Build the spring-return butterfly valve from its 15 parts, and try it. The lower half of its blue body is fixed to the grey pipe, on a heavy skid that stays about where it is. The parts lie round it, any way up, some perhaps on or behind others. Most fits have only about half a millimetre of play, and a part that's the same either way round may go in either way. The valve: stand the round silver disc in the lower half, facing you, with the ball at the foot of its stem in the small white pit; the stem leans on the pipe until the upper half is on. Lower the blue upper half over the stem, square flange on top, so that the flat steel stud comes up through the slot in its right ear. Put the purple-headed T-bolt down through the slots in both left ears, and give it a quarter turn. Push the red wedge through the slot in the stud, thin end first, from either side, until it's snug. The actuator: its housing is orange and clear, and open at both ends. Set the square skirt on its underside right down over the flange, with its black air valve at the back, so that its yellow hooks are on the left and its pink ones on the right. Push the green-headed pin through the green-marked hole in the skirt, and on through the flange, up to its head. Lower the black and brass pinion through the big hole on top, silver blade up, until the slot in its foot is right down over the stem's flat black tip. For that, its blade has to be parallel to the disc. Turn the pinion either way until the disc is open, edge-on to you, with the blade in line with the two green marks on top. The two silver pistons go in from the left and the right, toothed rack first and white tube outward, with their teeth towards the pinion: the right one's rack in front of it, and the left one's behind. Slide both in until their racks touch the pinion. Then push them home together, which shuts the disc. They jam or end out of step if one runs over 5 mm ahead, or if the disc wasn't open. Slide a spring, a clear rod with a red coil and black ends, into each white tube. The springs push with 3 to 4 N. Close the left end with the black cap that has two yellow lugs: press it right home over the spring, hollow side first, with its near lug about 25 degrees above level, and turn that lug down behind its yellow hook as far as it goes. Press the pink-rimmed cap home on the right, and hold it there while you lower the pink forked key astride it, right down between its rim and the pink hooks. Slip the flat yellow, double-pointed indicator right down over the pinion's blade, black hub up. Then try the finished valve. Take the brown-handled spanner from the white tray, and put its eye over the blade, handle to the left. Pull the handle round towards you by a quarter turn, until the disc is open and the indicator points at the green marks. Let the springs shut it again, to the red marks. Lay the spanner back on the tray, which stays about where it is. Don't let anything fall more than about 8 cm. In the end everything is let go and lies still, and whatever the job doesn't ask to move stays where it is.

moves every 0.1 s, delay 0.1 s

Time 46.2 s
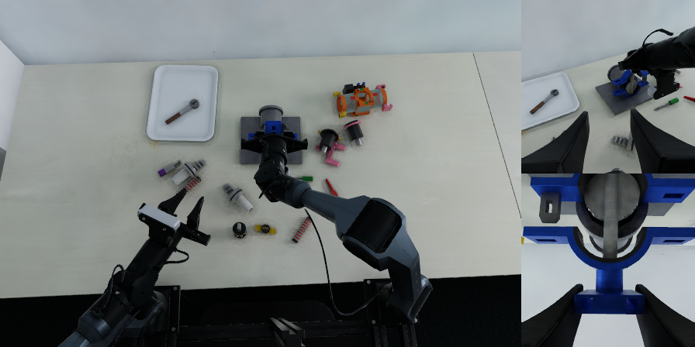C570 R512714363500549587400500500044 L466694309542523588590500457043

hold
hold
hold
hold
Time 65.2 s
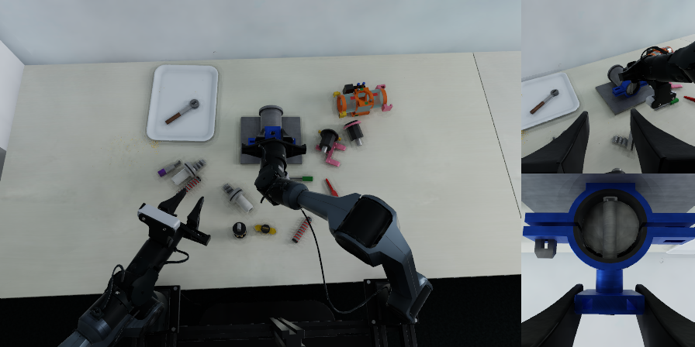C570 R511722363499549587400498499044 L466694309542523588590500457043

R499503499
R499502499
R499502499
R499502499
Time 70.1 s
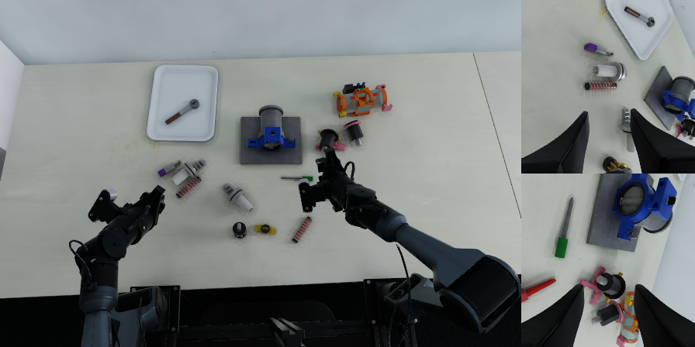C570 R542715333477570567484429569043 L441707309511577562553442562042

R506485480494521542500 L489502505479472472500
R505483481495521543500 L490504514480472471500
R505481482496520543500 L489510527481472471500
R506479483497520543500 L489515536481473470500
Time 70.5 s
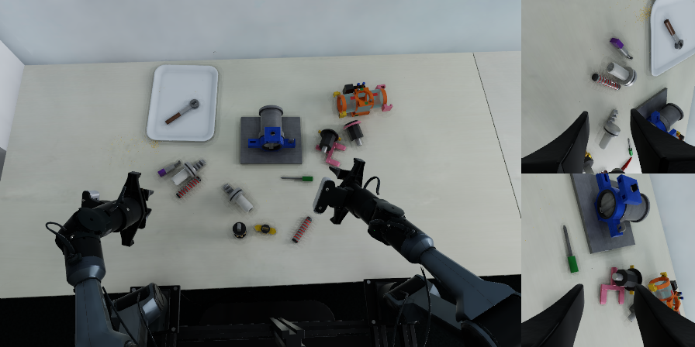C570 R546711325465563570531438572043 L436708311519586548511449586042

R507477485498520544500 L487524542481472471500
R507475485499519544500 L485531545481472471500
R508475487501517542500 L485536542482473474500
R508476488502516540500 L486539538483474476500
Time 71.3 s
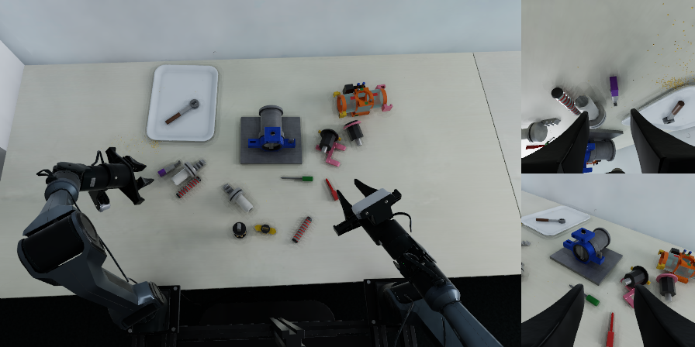C570 R553699316457532584587491548043 L427731334544584532445497584042

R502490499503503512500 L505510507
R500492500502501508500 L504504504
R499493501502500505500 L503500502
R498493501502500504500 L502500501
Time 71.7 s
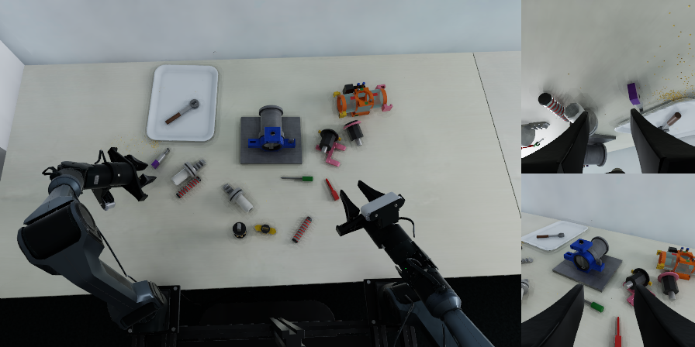C570 R554698315458528586590500544043 L427735336544584532442499581042

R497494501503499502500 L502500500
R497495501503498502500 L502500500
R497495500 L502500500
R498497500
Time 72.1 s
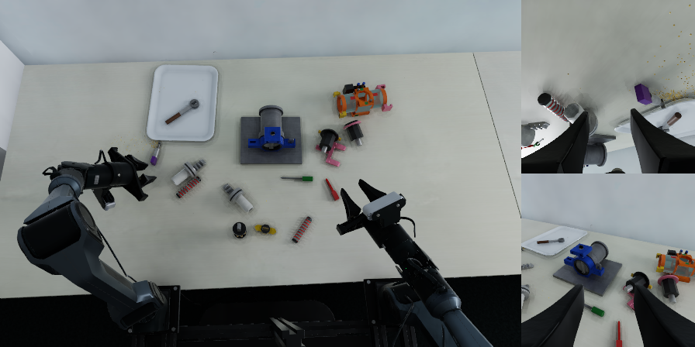C570 R554696316457524587590501544043 L428735336544584532442500581042

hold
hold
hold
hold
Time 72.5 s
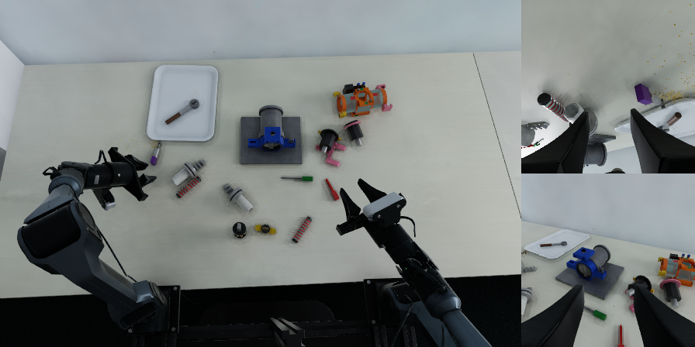C570 R554695315456523587589502545043 L428735336545584532442500581042

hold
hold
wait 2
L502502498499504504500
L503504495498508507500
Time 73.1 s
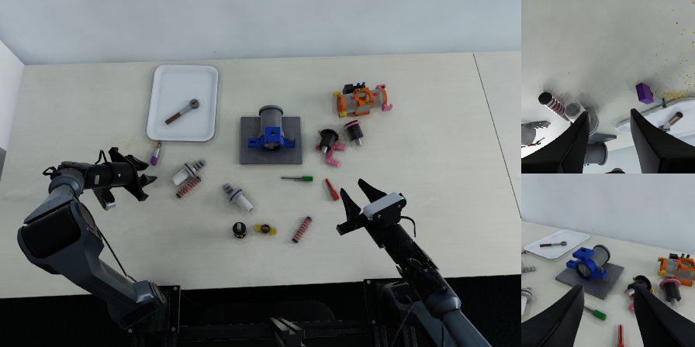C570 R554695315456523587589502545043 L428735336545583532443500582042

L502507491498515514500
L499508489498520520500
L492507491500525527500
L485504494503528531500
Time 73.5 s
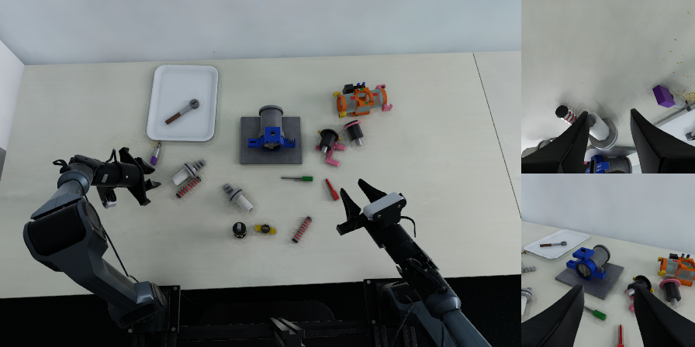C570 R554695315456523587589502545043 L431738332539590520460497591042

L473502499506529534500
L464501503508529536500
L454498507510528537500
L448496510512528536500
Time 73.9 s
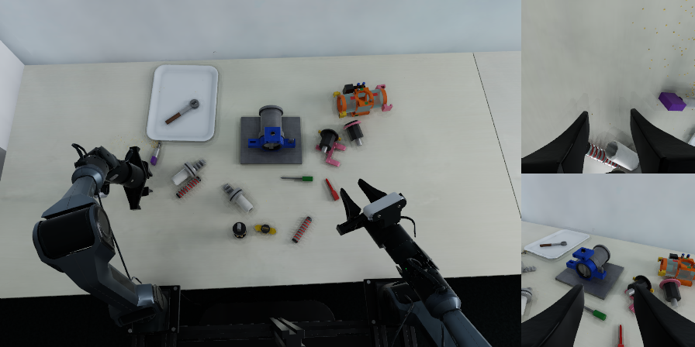C570 R554695315456523587589502545043 L424740330512598513497487599042

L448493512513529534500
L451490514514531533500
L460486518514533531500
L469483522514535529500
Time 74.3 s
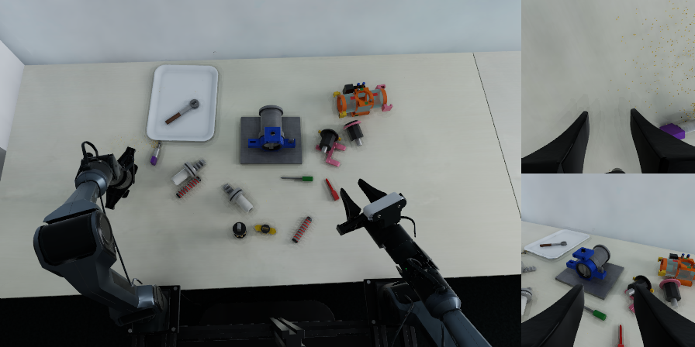C570 R554695315456523587589502545043 L409739333482595525535482592042

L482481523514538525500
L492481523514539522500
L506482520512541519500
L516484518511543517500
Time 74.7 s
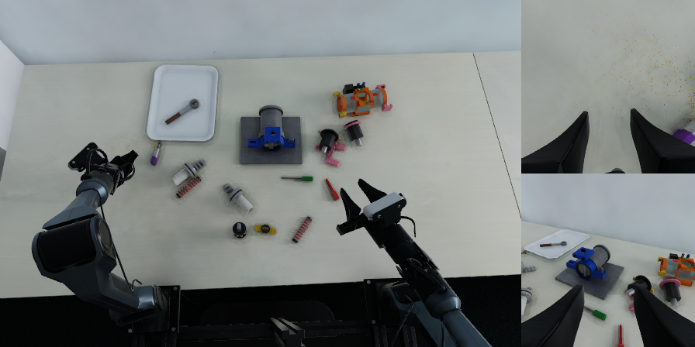C570 R554695315456523587589502545043 L403735339472584546574488566042

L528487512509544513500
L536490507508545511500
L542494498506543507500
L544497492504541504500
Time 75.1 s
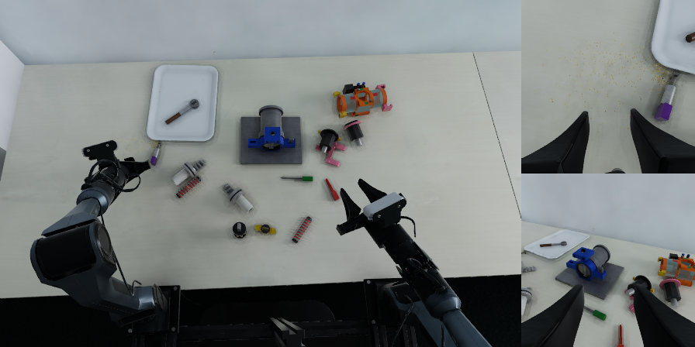C570 R554695315456523587589502545043 L411733343487577562597498522042

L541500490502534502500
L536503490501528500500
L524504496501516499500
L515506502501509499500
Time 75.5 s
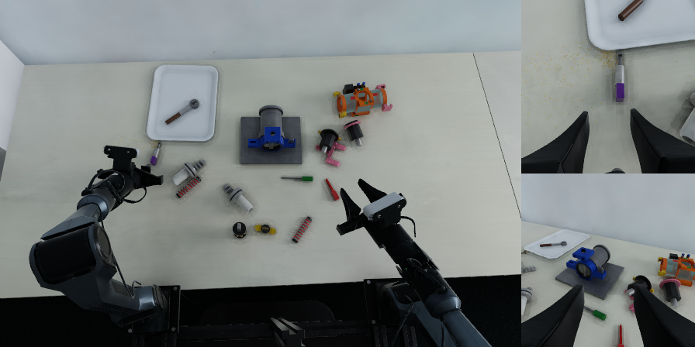C570 R554695315456523587589502545043 L423734341508576564599501487042

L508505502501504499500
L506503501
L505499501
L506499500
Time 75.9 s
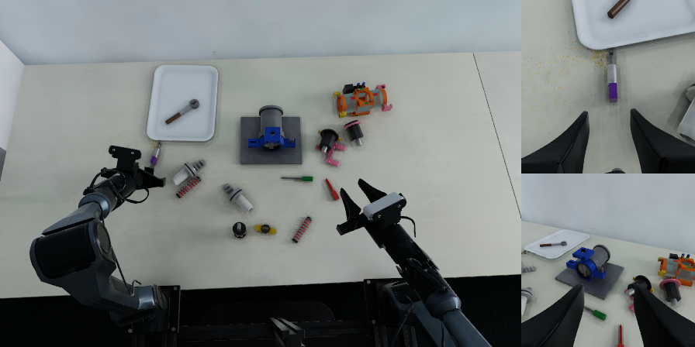C570 R554695315456523587589502545043 L424736342510576564598502483042

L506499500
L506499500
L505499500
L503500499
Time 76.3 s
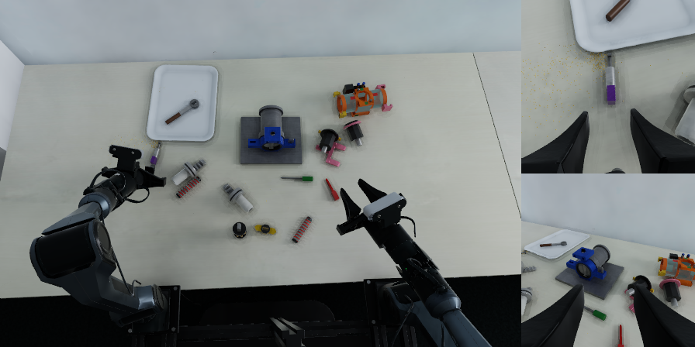C570 R554695315456523587589502545043 L425735342511575565598501482042

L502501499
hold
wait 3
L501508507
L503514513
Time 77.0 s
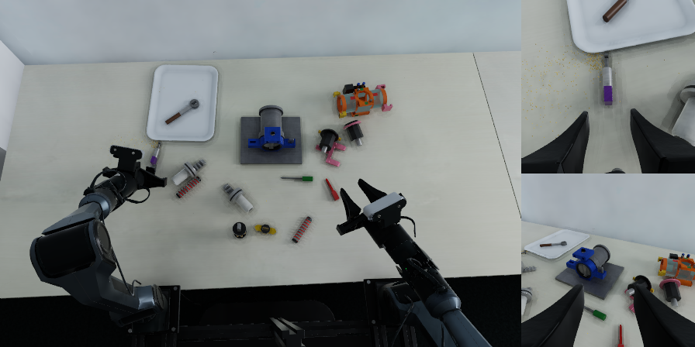C570 R554695315456523587589502545043 L426736342512575565598500481042

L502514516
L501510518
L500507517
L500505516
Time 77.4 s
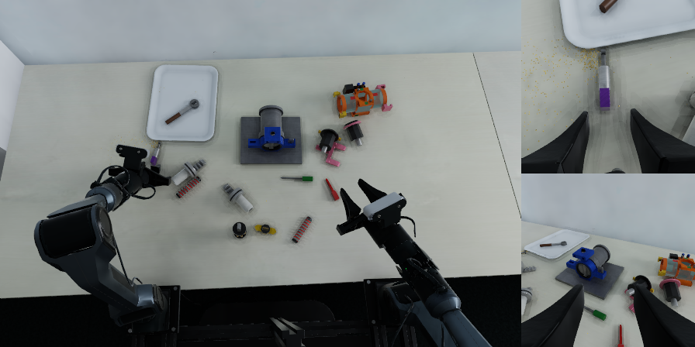C570 R554695315456523587589502545043 L427742345513577563598499481042

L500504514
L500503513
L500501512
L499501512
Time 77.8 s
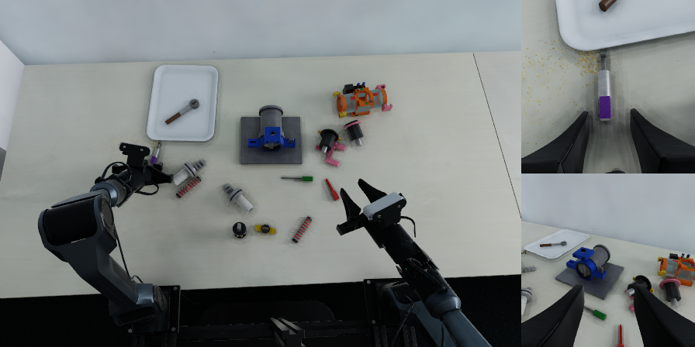C570 R554695315456523587589502545043 L427745347513577563598499481042

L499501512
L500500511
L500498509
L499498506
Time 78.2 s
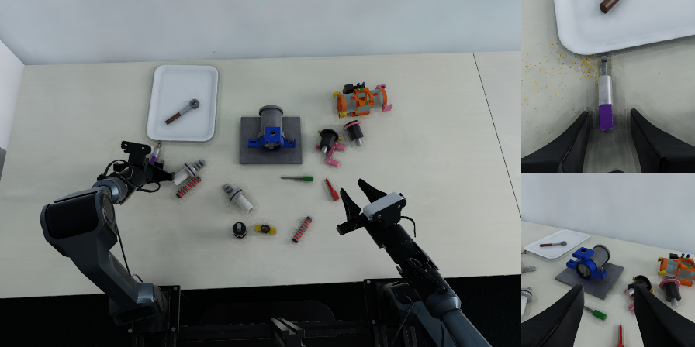C570 R554695315456523587589502545043 L427746349512576563598499481042

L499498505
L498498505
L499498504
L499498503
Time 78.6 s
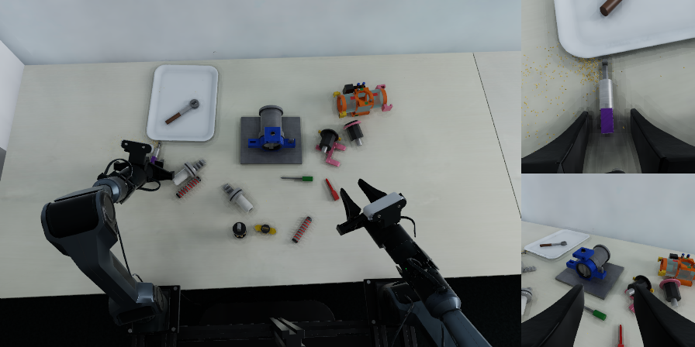C570 R554695315456523587589502545043 L427746350512576564598500481042

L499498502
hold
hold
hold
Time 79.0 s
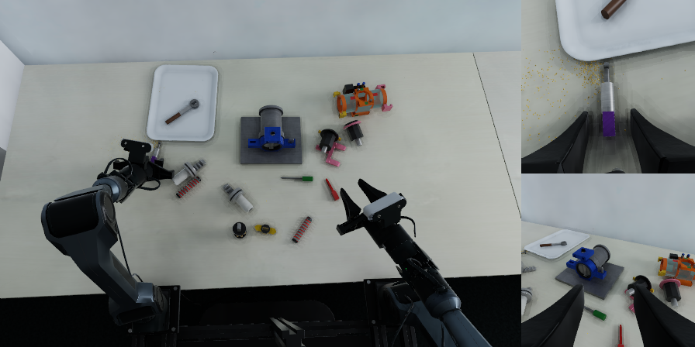C570 R554695315456523587589502545043 L427746351512576564598500481042

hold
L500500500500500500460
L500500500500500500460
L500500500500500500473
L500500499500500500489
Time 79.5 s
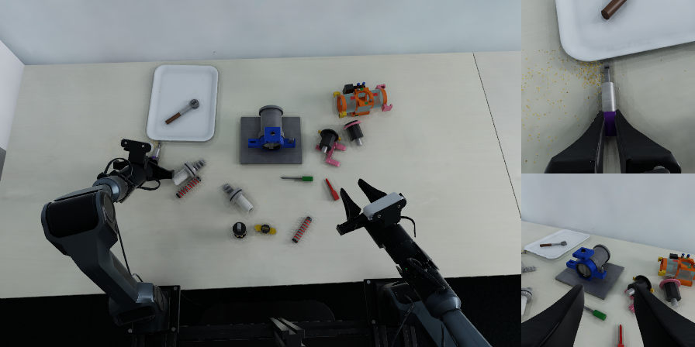C570 R554695315456523587589502545043 L427746351512576564598500481012

L500500499500500500489
L500500499500500500489
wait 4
L500493499
L500487499
L499476500500497500490
L497468501500494500490
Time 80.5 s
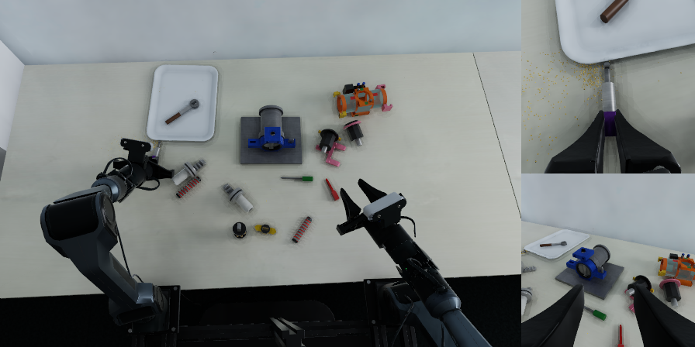C570 R554695315456523587589502545043 L428744351513575564598499481012

L495462503501480497490
L493458505502468495490
L497461498500460490490
L502465490497457486490
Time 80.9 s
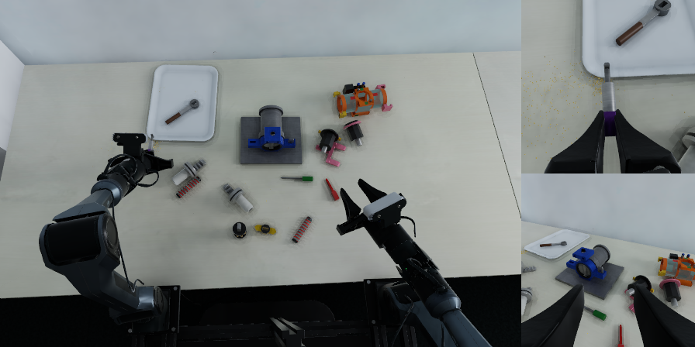C570 R554695315456523587589502545043 L427732351501575567600497503012

L510474484494458481490
L517482480491461478490
L526491485488464475490
L531496492486466473490
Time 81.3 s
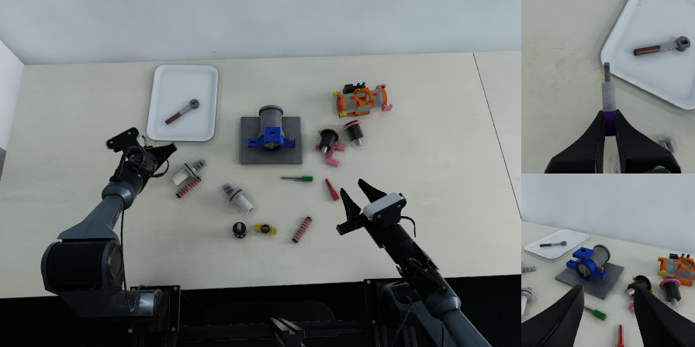C570 R554695315456523587589502545043 L431725347487580558586480547012

L538499502484468471490
L544505508482470470490
L553507510480472468490
L561506511478474467490
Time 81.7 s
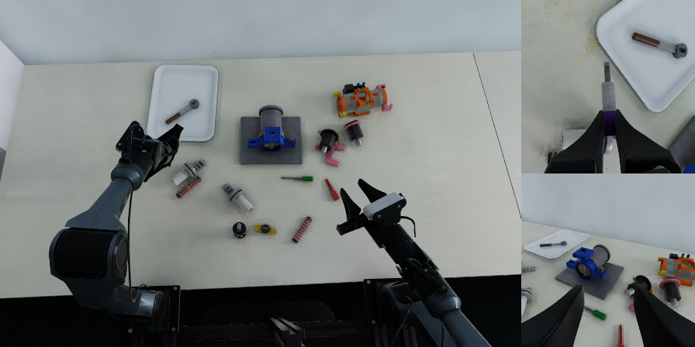C570 R554695315456523587589502545043 L443724349496591542554467578012

L569501511477478466490
L575497511477481465490
L580490509476485464490
L583484507475488463490
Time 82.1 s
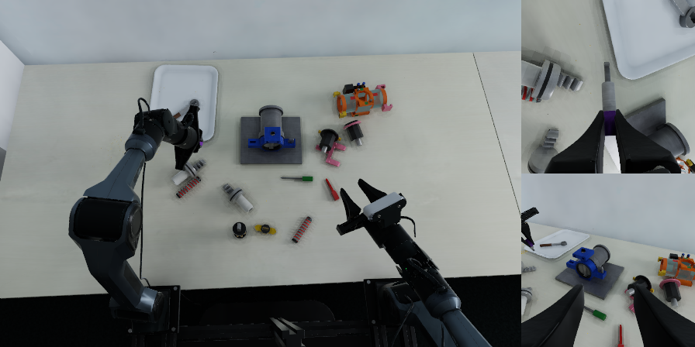C570 R554695315456523587589502545043 L465724355524594523519472594012

L579477505477492464490
L575472502478496465490
L562474500482499470490
L551478498484500475490
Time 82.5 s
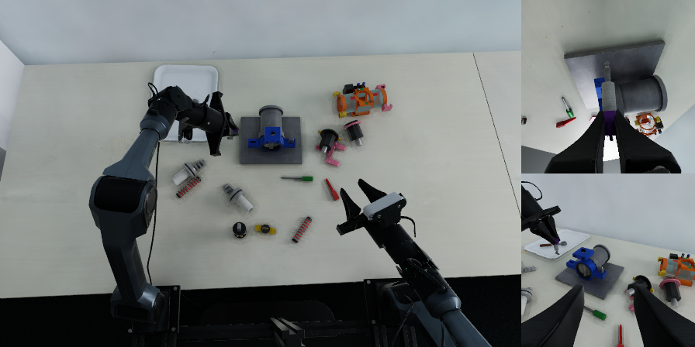C570 R554695315456523587589502545043 L489718360558581509500489599012

L531493497490501485490
L516506497494501492490
L507508497497501497490
L504505497
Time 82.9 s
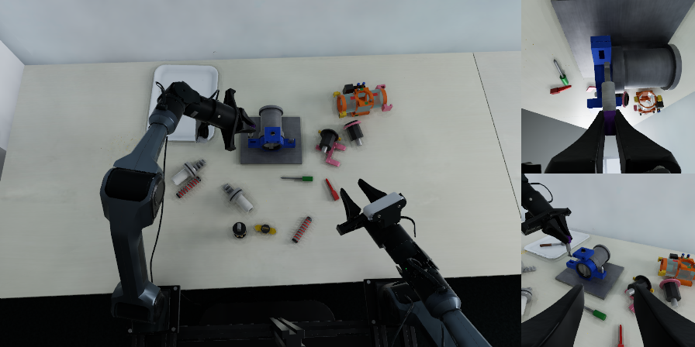C570 R554695315456523587589502545043 L499717361570571503498499600012

L503502497
L502501497
L502501497
L502501497
L502501497
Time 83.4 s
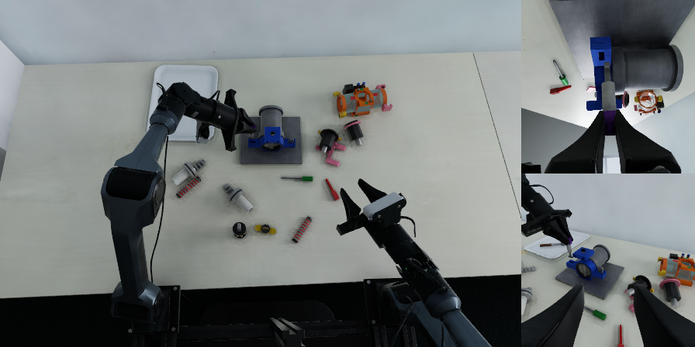C570 R554695315456523587589502545043 L499717361571571502498499600012

L501501497
L501501497
hold
hold
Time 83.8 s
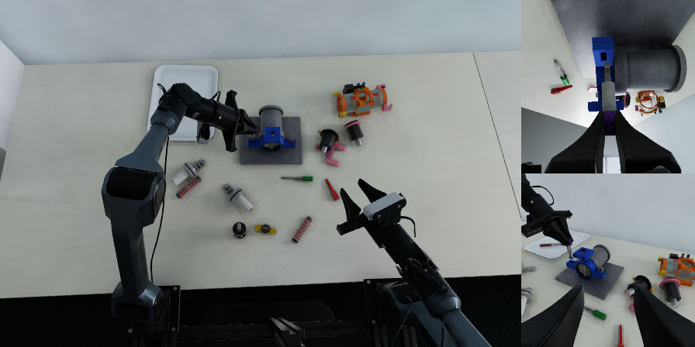C570 R554695315456523587589502545043 L499718361571571502498499600012

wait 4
L500501500
L500503499
L500505499
L500506500
L500506502
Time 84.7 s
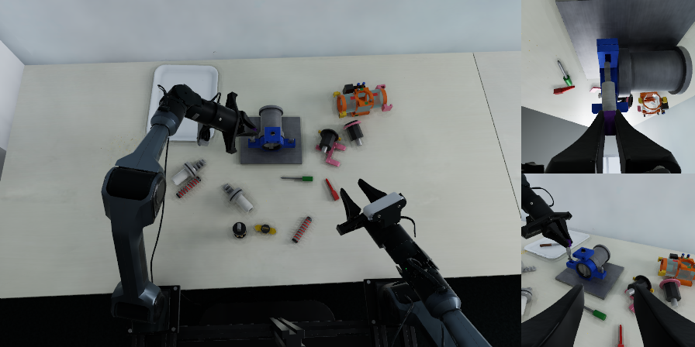C570 R554695315456523587589502545043 L499718359571570500499500600012

L500506503
L500506503
L499507503
L499505504
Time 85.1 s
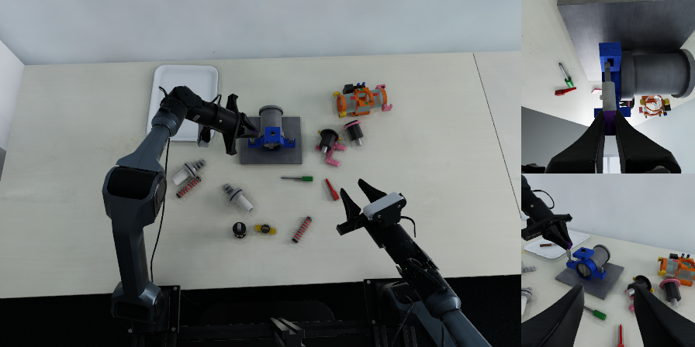C570 R554695315456523587589502545043 L500720359571570500500501600012

L499503504
L499502504
L499502504
L499502504
L499502504
L499502504
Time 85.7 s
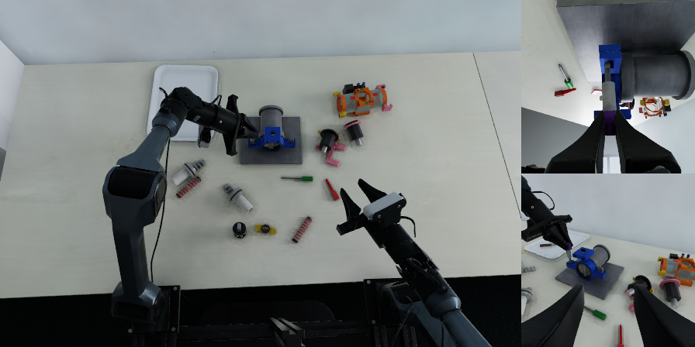C570 R554695315456523587589502545043 L500720359571570500500500600012

L499502503
L499502502
hold
hold
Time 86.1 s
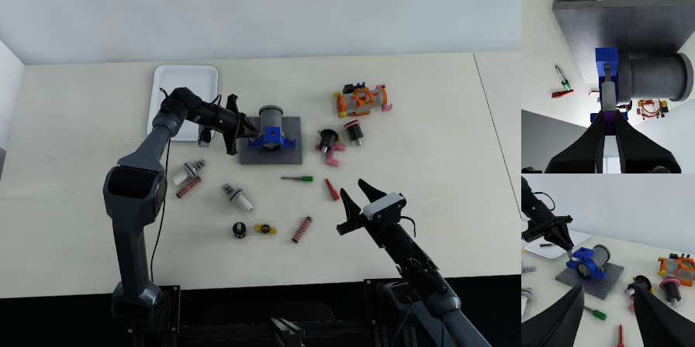C570 R554695315456523587589502545043 L500721360571570501499500600012

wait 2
L500501500
L500504500
L500506500
L500508500
L500508500
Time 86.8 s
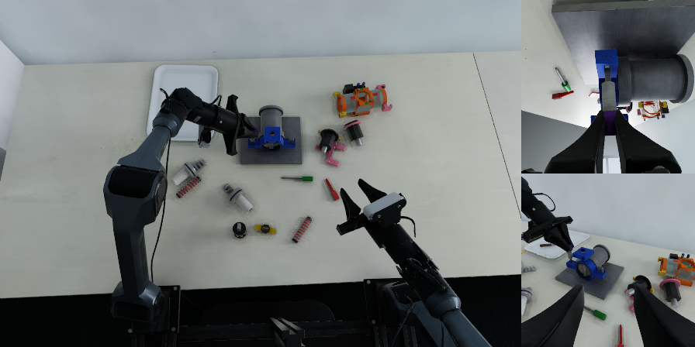C570 R554695315456523587589502545043 L500722360571570501499500600012

L500508500
L500508501
L500508501
L500508501
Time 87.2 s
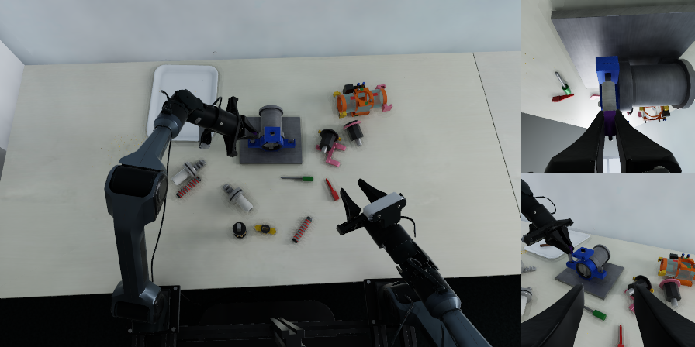C570 R554695315456523587589502545043 L500724360571570501499500600012

L500507501
L500505501
L500503501
L500502501
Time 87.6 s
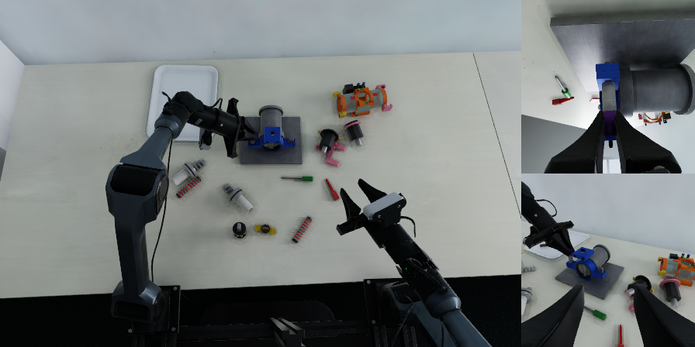C570 R554695315456523587589502545043 L500726360571571501499500600012

L500502501
hold
hold
hold
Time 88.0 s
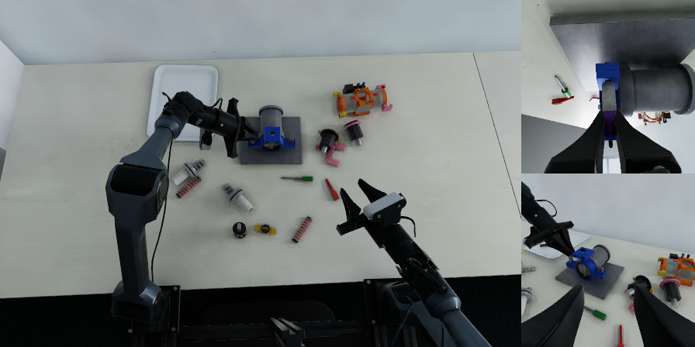C570 R554695315456523587589502545043 L500726360571570501499500600012

hold
L499501500500493500490
L499501500500485500490
L499500500500479500490
L499501500500478500490
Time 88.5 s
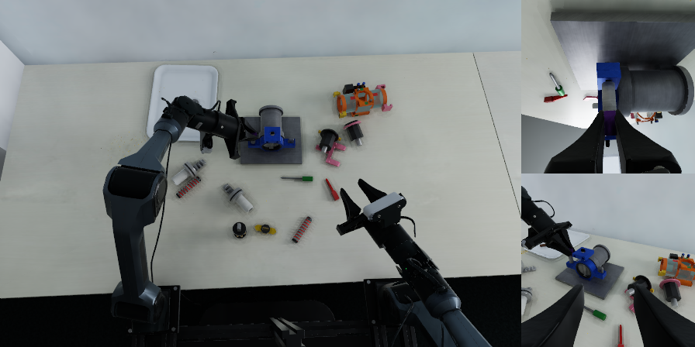C570 R554695315456523587589502545043 L500726360572569508489500599012

L499501500499478500490
L499501500499477501490
L500501500499477501490
L500501500499477501490
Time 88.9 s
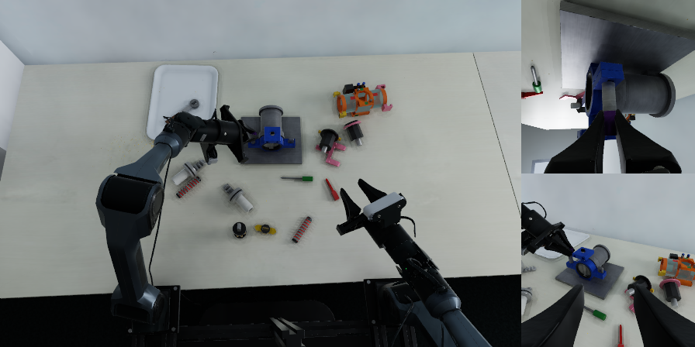C570 R554695315456523587589502545043 L500726360567570526464500593012

L500501499499477500490
L500501499500477500490
L499501499500485500490
L500501498500493501490
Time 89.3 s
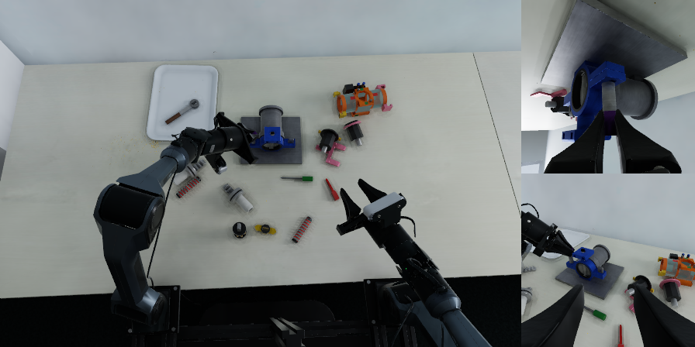C570 R554695315456523587589502545043 L500726361558570542441500581012

hold
hold
hold
hold
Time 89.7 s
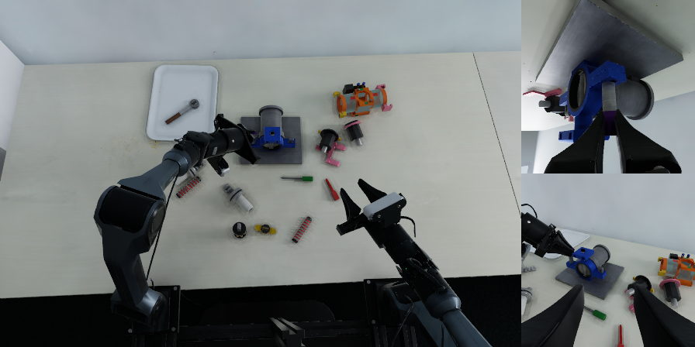C570 R554695315456523587589502545043 L500726361556570544438500579012

hold
hold
hold
hold
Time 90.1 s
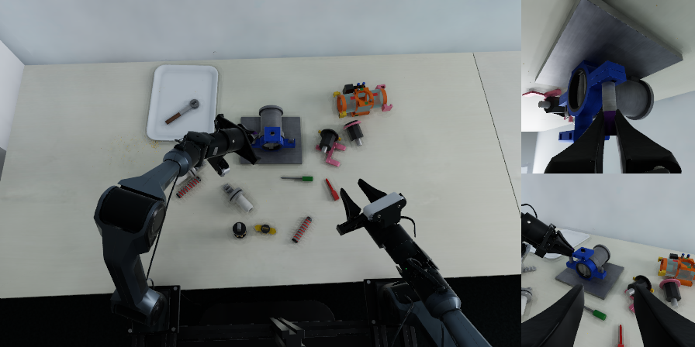C570 R554695315456523587589502545043 L500726361556570545438499578012

L500500500500500500518
L500499501499500500518
L496496499499499499514
L495490499
L486476492
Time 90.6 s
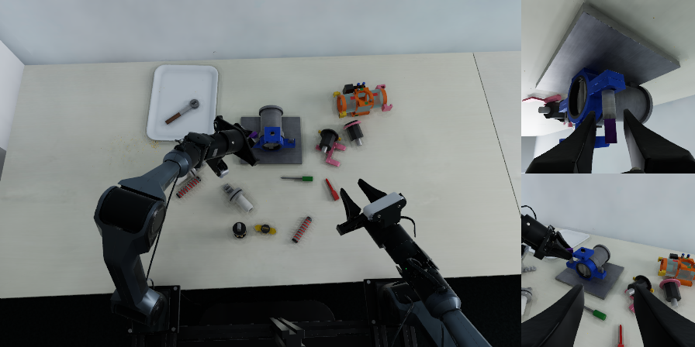C570 R554695315456523587589502545043 L498728359554572544438499578029

L479462486501500497500
L484466490502500497500
L493477496502501497500
L499487501
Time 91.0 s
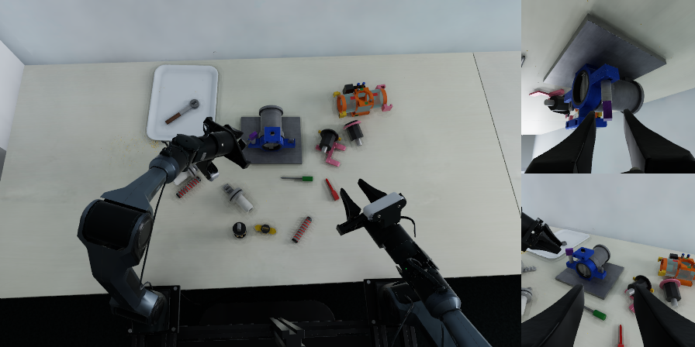C570 R554695315456523587589502545043 L492721356553572545437498577030

L502490501
L503490501
L503490501
L502491502
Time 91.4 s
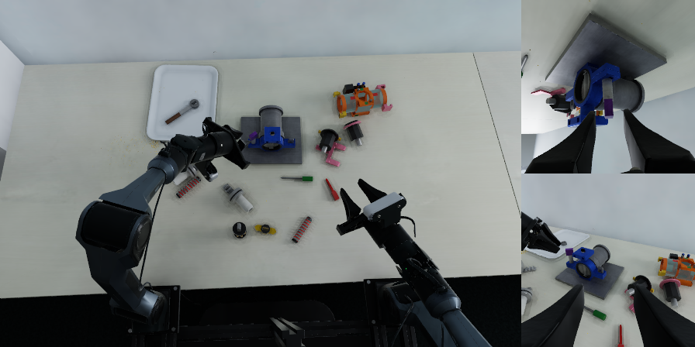C570 R554695315456523587589502545043 L493720355554572544437499578030

L501493503
L501494503
L501495503
L501496503
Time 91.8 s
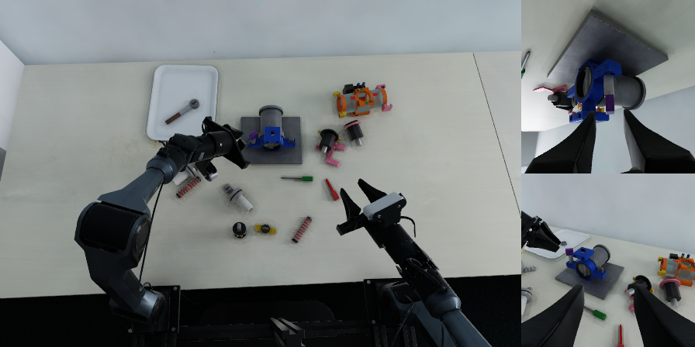C570 R554695315456523587589502545043 L493719355555571544438500578030

L501498502
hold
hold
hold
